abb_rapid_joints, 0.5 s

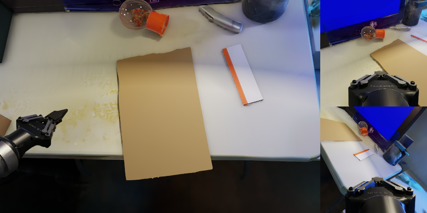R joints -141 51 89 129 23 13 -38, 313 -353 159, 80 45 -40, 60 -59 54, 0. L joints 147 -30 -106 -131 -69 39 16, 400 342 184, 71 -32 -63, -45 -89 -6, 0. Camera 153 1 864, 35 14 -93, 4 -99 -14
T_ROB_R: MoveAbsJ [-140.6,51.2,88.8,128.6,23.1,12.9,-38.1], vmax, fine, tool0;
T_ROB_R: g_MoveTo 0.0;
T_ROB_L: MoveAbsJ [146.7,-29.5,-106.2,-131.2,-69.3,39.0,15.8], vmax, fine, tool0;
T_ROB_L: g_MoveTo 0.0;

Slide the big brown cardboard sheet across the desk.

T_ROB_R: MoveAbsJ [-130.0,48.6,66.7,131.5,-10.7,28.0,-24.8], vmax, fine, tool0;
T_ROB_L: MoveAbsJ [149.5,-4.3,-103.7,-128.7,-83.9,38.3,-7.3], vmax, fine, tool0;
